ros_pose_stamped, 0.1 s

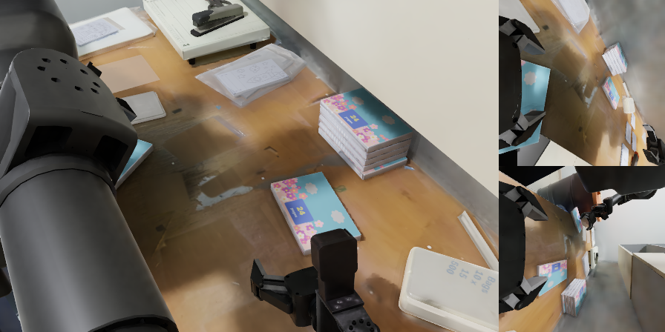R 276 -226 132, 16 95 -26, 99 -17 -1, 106. L 159 216 54, 64 -41 -65, -65 -74 -18, 107. Camera 13 -600 727, 34 65 -68, 89 -46 0
right_pose: {position: {x: 0.2763, y: -0.2259, z: 0.1317}, orientation: {x: -0.607, y: -0.512, z: -0.462, w: 0.394}}
right_gripper: {position: 0.1062}
left_pose: {position: {x: 0.1588, y: 0.2159, z: 0.0541}, orientation: {x: 0.837, y: -0.356, z: 0.411, w: 0.067}}
left_gripper: {position: 0.1066}

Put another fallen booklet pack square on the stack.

right_pose: {position: {x: 0.2762, y: -0.2260, z: 0.1316}, orientation: {x: -0.608, y: -0.512, z: -0.462, w: 0.394}}
right_gripper: {position: 0.1063}
left_pose: {position: {x: 0.1107, y: 0.2377, z: 0.0636}, orientation: {x: 0.743, y: -0.469, z: 0.475, w: 0.043}}
left_gripper: {position: 0.1064}
